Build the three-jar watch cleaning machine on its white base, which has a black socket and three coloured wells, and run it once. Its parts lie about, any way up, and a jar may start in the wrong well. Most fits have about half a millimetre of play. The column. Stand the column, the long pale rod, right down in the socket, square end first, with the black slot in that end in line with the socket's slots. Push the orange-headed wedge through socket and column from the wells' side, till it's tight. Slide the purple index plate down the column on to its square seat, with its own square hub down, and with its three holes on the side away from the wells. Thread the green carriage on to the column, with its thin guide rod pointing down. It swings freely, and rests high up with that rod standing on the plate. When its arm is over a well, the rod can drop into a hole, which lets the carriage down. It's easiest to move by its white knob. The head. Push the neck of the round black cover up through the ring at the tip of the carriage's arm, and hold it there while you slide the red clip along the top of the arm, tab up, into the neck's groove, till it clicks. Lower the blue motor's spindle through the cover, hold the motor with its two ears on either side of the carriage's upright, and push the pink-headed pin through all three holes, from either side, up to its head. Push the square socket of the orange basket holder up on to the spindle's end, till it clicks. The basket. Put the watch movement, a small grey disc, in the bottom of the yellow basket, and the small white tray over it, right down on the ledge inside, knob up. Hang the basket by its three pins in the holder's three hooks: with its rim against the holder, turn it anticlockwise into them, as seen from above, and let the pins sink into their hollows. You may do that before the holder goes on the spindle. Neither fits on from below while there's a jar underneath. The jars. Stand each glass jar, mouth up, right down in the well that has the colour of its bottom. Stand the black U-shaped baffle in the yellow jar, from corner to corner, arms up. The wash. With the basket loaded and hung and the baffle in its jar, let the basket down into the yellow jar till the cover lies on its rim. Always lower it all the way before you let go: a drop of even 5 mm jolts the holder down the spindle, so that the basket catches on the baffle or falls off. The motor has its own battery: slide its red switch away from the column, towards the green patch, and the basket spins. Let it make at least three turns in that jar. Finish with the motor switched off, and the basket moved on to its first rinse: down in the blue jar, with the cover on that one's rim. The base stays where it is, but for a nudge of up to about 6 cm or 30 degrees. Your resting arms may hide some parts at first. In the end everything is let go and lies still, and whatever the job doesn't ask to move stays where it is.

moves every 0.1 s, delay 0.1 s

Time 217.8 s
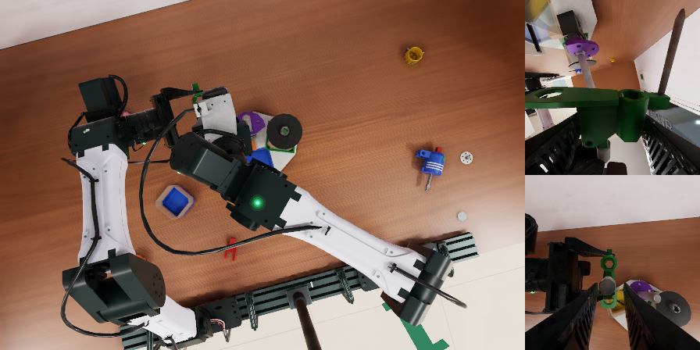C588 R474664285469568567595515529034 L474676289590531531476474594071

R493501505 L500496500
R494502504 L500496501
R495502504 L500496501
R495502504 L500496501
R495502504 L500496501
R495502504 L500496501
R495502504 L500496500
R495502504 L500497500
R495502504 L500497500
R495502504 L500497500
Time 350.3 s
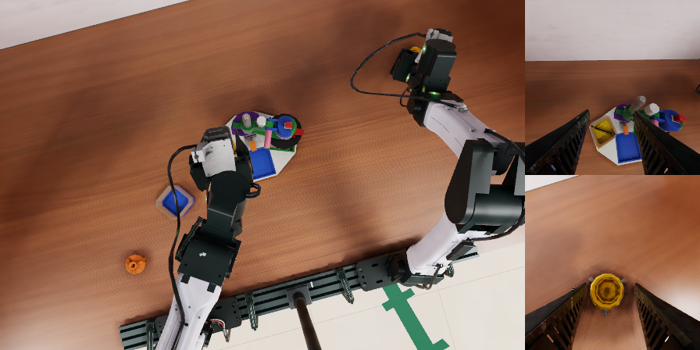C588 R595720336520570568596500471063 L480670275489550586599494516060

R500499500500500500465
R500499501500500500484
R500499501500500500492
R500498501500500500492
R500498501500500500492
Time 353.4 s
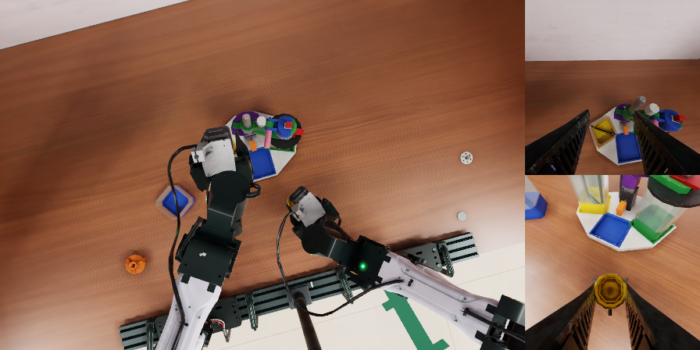C588 R515712242451570551572500569036 L480670275489550586599494516060

R493516490
R502519498500502498490
R505512502500503498490
R502503502
R499497502
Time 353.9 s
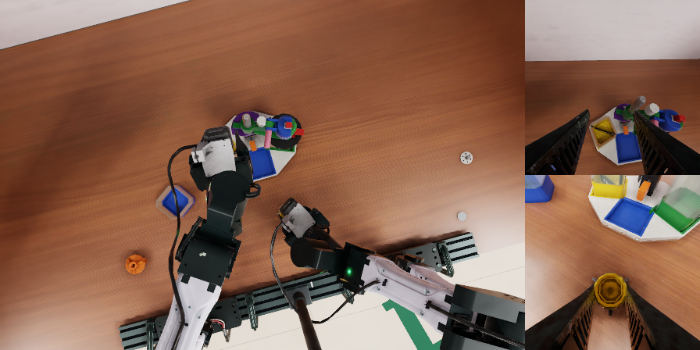C588 R513719237451571550570499571036 L480670275489550586599494516060

R499496502
R498496502
R499497502
R499497502
R499497502
R499497502
R499497502
R499497502
R499497501
R499497501
R499497501
R498497501
R499500501 L482492499499498500500
R500503501 L464484497498496499500
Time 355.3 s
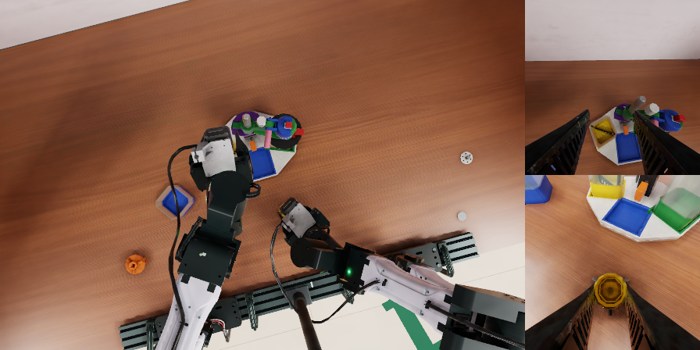C588 R513719238451571551571499570036 L480670275489551585599494516060

R501506500 L445479497498494499500
R503508500 L438474497499494499500
R499499501500500501519 L448481499498497499500
R495491501501500503519 L459491500496499499500
R493489502501500503512 L474494500497501499500
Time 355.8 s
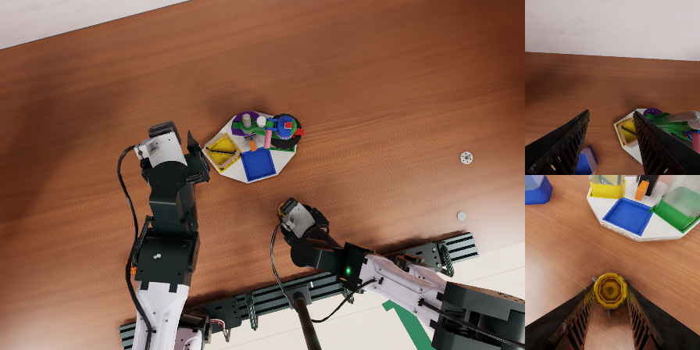C588 R512720238450570551571500570047 L457668274479558578596496529060

R491487502501500504500 L482495501498501499500
R502484495500500502500 L491497502
R513479487 L496497502
R515466488498501504500 L498497501
R517462491495503505500 L498497501
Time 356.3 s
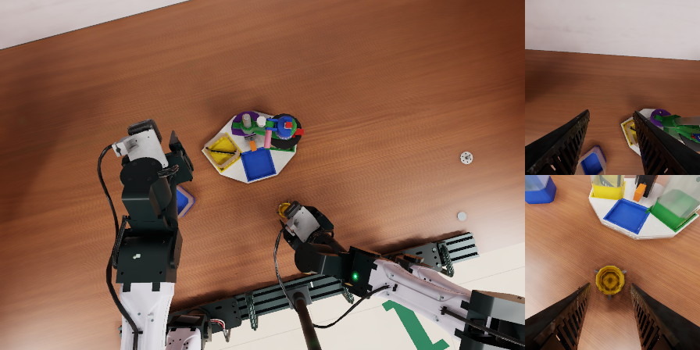C588 R516716235451571550571499571053 L451667274480561577596495529060

R533467501490507502500 L497497501
R543470507486509500500 L497497501
R550472511482510500505 L497497501
R550473509481508499505 L497497501
R551477506479506498505 L497497501
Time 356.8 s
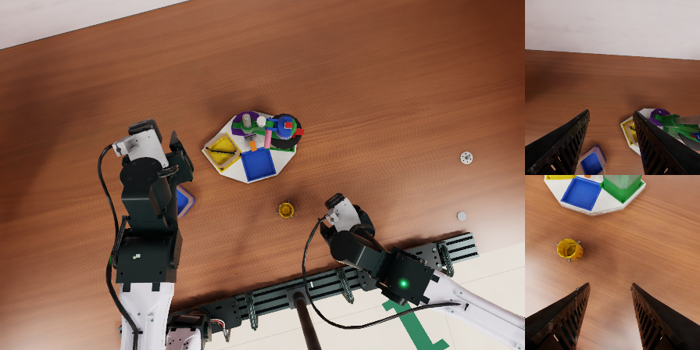C588 R541709238469584545583501555057 L451667274480561577596495529060

R550479505478503497500 L497498501
R550480507479500498500
R549479510481498498500
R553478513483497497500
R559479515485497495500
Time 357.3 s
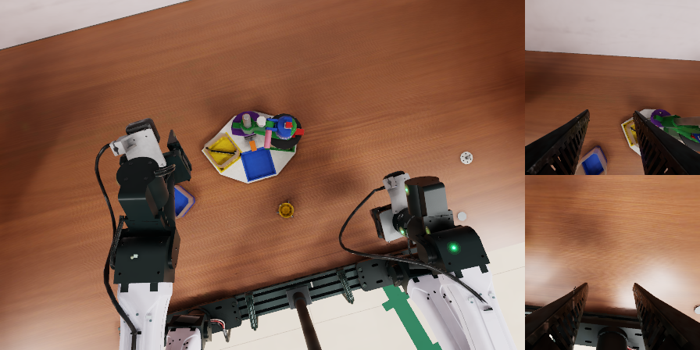C588 R571705240490598516595505529060 L451666274480561577596495529060

R564481514487498494500
R569484512487498493500
R573488503493494492500
R576493496498490492500
R570500483503484496500
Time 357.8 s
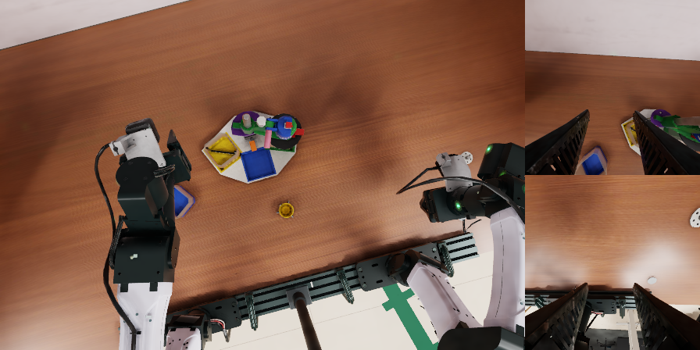C588 R599702243497600495598504519060 L450666274480561577596495529060

R565506477506479499500
R548512479506478501500
R533517484504479502500
R514520491502483502500
R501521495500489503500
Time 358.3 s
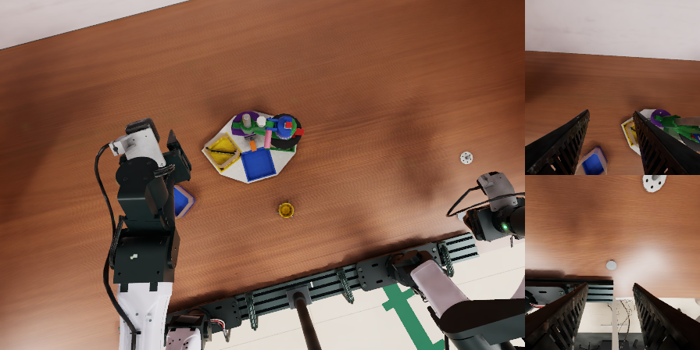C588 R623707235503600499595497531060 L450666274480561577596495529060

R495513498500493503500
R496506498501496503500
R497502500501497503500
R497501500501498503500
R497501500501499502500
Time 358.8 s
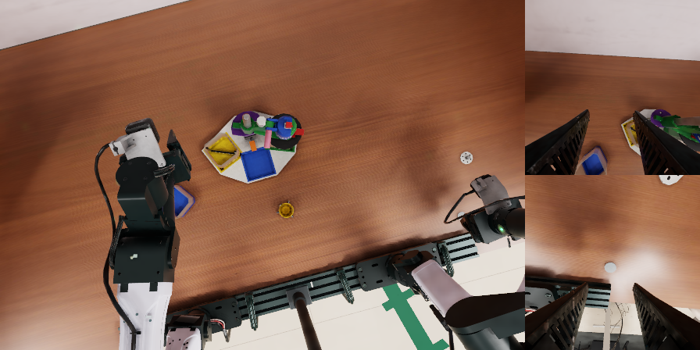C588 R623711234502600499593499537060 L450666274480561577596495529060

R497501500
R497500500
R497500500
R497500500
R497500500502499502500
R497500500502499502500
R497500500
R497500500
R499511499501500502487
R501521498501500502487
R499527498501500502494
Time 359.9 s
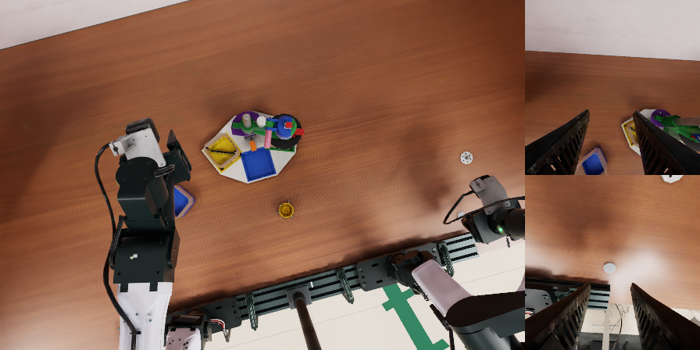C588 R624713234503600500593497538051 L450666274480561577596495529060

R496527498500499503500
R495521500500498503500
R495517501500498503500
R495511501501498503500
R495506501501499503500
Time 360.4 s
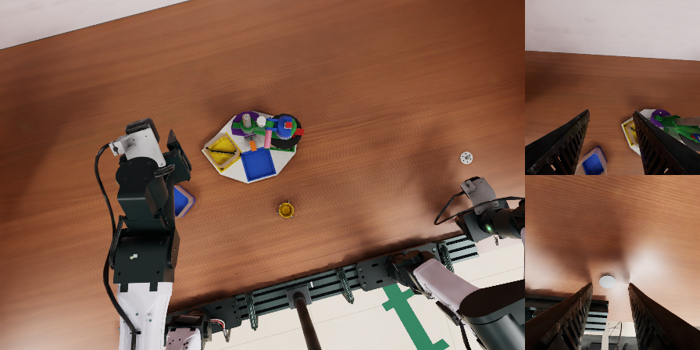C588 R624722233503600499592498538048 L450666274480561577596495529060

R496503502
R497502502
R497502502
R497501502
R497501502
R497501502
R497501502
R497501502
R497501502
R498501502
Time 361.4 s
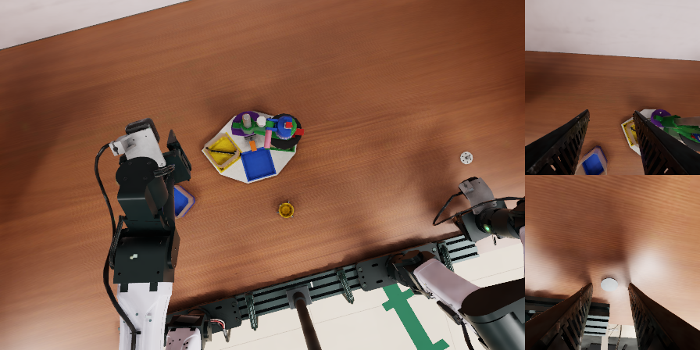C588 R623723234502600500592499539048 L450666274480561577596495529060

hold
hold
hold
R500500501500500500468 L510515493500501499532
R500500501500500500468 L520530486500501498532
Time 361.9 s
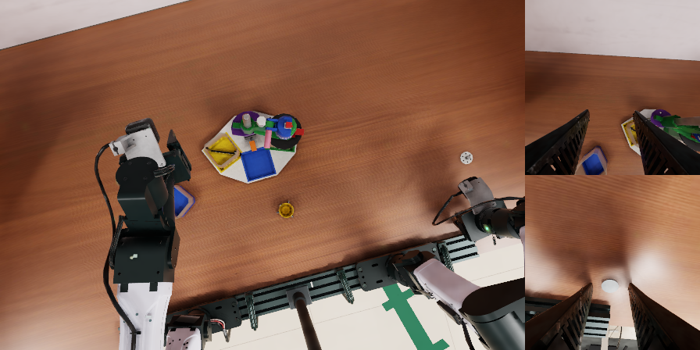C588 R623723234501600500592499539040 L450666274480560577596495529068

R500500500500500500485 L531550478498503498518
R500499500500500500495 L539557473497505497500
R500499500500500500495 L539545461499508501500
R501499500500500500495 L538534450501510505500
R506484504502500497505 L534516440504512509500
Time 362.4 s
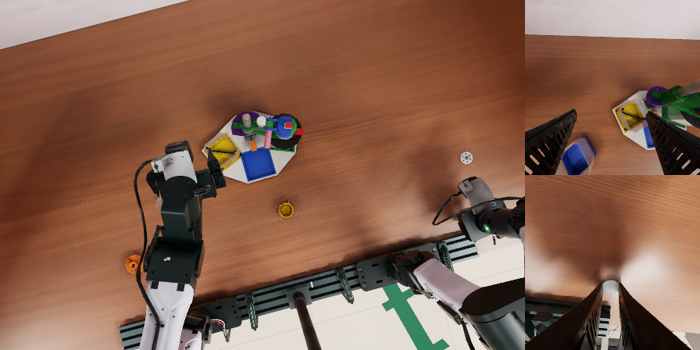C588 R623723234501600500592499539021 L463685265488563577598495520094

R512469508504500494500 L530506436506513512500
R507457513505498493500 L526503435506512513500
R503451519505496492500 L523504435506511513500
R476466522502487494500 L521504437507510514500
R455482526500480494500 L519503439508509514500
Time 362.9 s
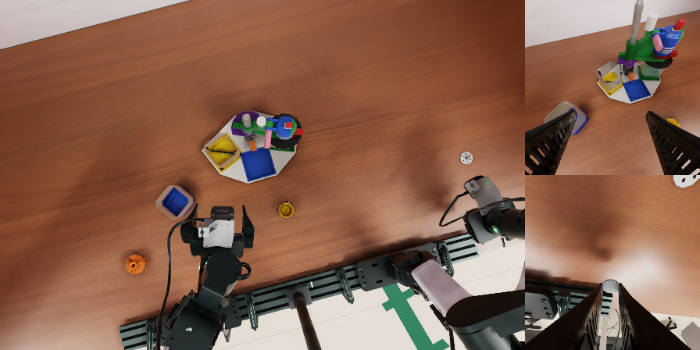C588 R620713235501600501590499543021 L479687238500558582600508495094

R446483535501476493500 L520497443510508512500
R445481538502477493500 L520490447512506510500
R446484538501478494500 L521484449514504506500
R446486537500478494500 L527476451517503499500
R444486536501478494500 L532479451516502492500
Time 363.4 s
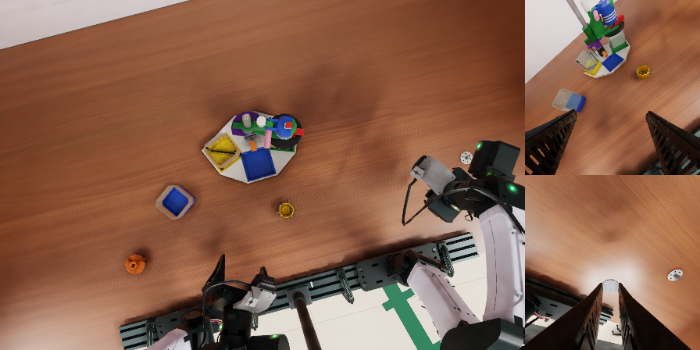C588 R595707249503600502564496577021 L490689209506558581585540466094

R441486533501478495500 L535485447513503486500
R436487520502480497500 L537492441509505485500
R432489509503480499500 L536498439505507486500
R430492495503482501500 L524521463504508494500
R430494490504483502500 L515540486505510504500
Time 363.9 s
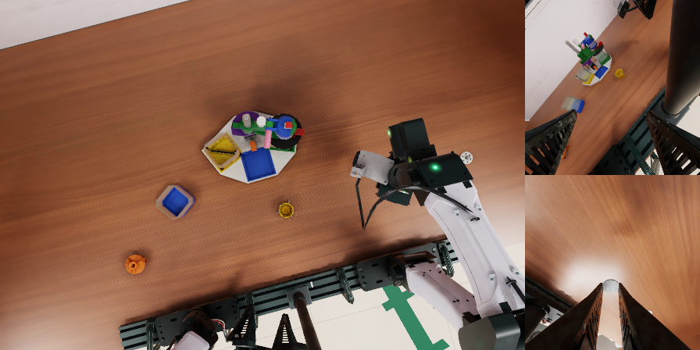C588 R567706255505600502529497596021 L504686186516545588576551460094

R429494486503484503500 L502543508506509509500
R428495484502484503500 L496535518508509512500
R426494484502484504500 L497521518507507510500
R425495483502484505500 L499514514506506509500
R425495482502484506500 L499506510506505506500
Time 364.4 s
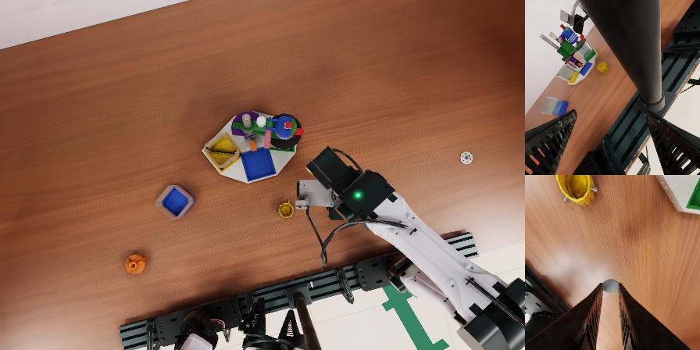C588 R539706245504600502497498600021 L508702186520547586572553455094

R426495481501484505500 L496502508506505505500
R438499484501487505500 L495499507506504503500
R450504488501490505500 L496499507505503502500
R474512491500495502500 L497499506504502501500
R491518493500498499500 L497499506504502501500
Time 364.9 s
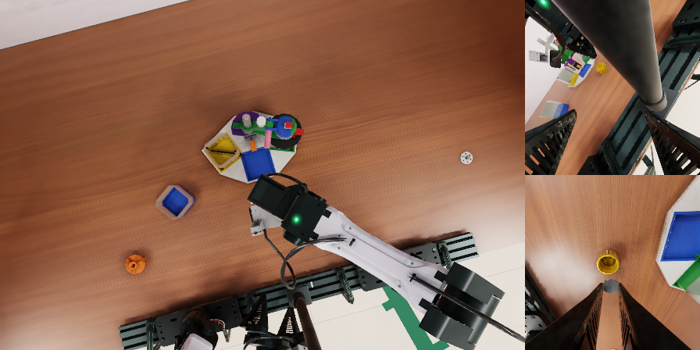C588 R516709237500600501475499597021 L508703187520546586568557454094

R498512496 L497499506504502500500
R501507496 L497499505504502500500
R499503497 L497499505504502500500
R498501497 L497499505504502500500
R498501497 L496499506504502500500
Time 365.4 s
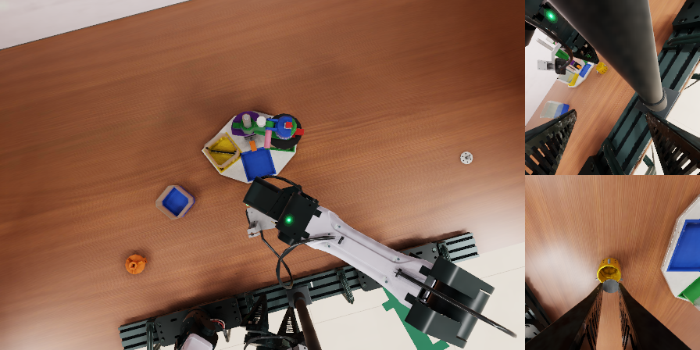C588 R515713236500600500474500597021 L508703187520546586567557454094

R498501498 L497499505504502500500
R498501498 L496499506504502500500
R499501498 L496499506504502500500
R498501498 L496499505504502500500
R498501498 L497499505504502500500
R499501498 L497499505504502500500
R498501498 L497499505504502500500
R498501498 L497499505504502500500
R498501498 L497499505504502500500
R498501498 L497499505503502500500
R498501498 L499499503
R499501498 L500498501
hold
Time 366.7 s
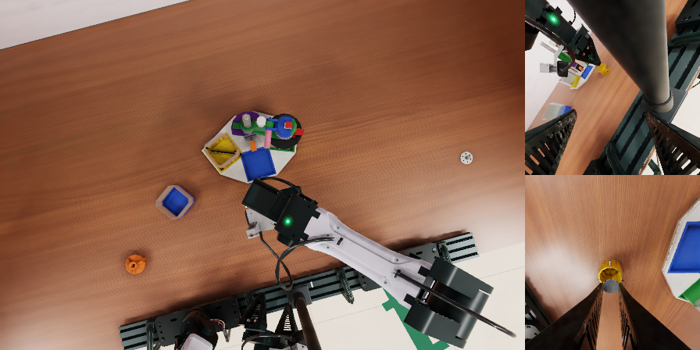C588 R514713236500600500474500597021 L507703188521544587566559454094

hold
hold
hold
hold
hold
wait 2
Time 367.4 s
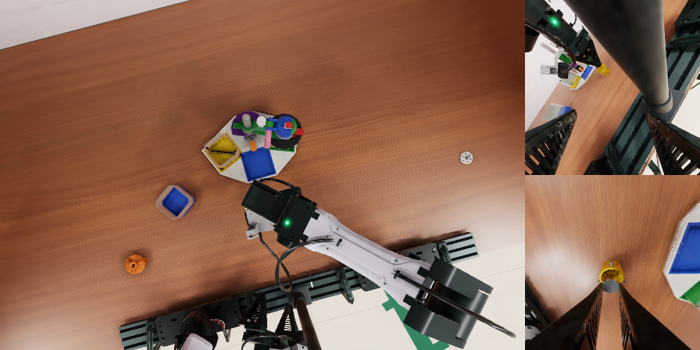C588 R514713235500600500475500597021 L507703188521544587567559454094

hold
hold
R499503501
R499507501
R499509500
R501509499
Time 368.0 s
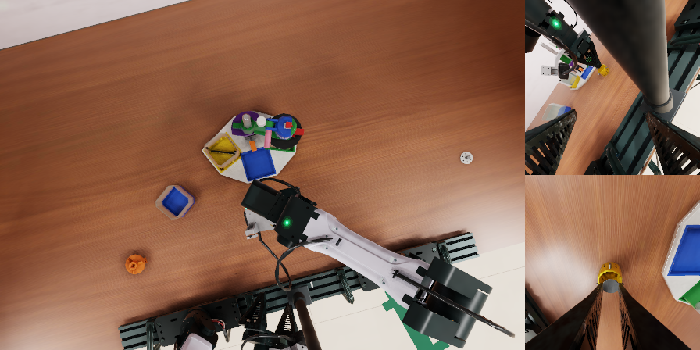C588 R514714236499600501475499597021 L507702188521544587567559454094

R501506499
R501503500
hold
hold
hold
R500500501500499500514
